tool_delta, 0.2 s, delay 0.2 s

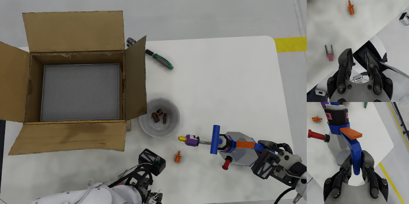R 307 816 75, -49 61 62, 49 -39 78, 17. L 2 842 -55, 43 90 9, 80 -33 -51, 35. Camera 970, 0 97 25, 100 0 0

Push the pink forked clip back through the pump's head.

R500500500500500500483 L430406508526490515501
